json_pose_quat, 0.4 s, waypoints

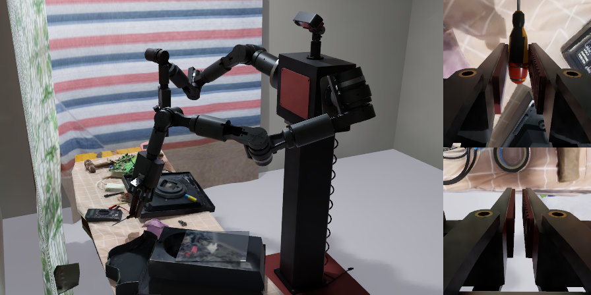R 447 -438 153, 1 0 -100, -2 -100 0, 6. L 703 152 75, 29 -12 -95, 55 -79 27, 18. Camera 936 1676 867, -32 -88 -34, -94 34 0
{"right": {"position": [0.447, -0.438, 0.153], "rotation": [0.000, -1.000, 0.012, -0.006], "gripper": 0.006}, "left": {"position": [0.703, 0.152, 0.075], "rotation": [0.103, 0.940, 0.304, 0.119], "gripper": 0.018}}

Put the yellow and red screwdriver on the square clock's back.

{"right": {"rotation": [0.000, -1.000, 0.011, -0.006], "gripper": 0.008}, "left": {"position": [0.672, 0.119, 0.073], "rotation": [0.105, 0.987, 0.069, 0.105], "gripper": 0.011}}
